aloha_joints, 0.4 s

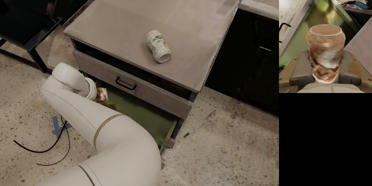R joints 11 25 54 97 -48 61 -42, 557 130 607, 37 7 -93, 74 57 34, 60. Camera 279 -222 1330, 45 23 -86, 45 -89 0
[0.197, 0.445, 0.939, 1.689, -0.839, 1.071, -0.735, 0.37]

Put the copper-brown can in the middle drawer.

[0.240, 0.680, 0.858, 1.671, -1.085, 0.973, -0.582, 0.12]
